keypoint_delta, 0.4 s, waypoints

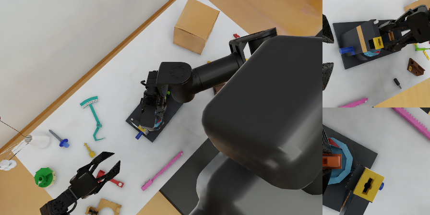R -38 935 150, -6 97 -25, -98 -1 19, 25. L -166 832 -19, 52 68 53, 62 13 -78, 31. Camera 1049, 0 98 20, 100 0 0

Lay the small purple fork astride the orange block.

R505464507506499499497499500
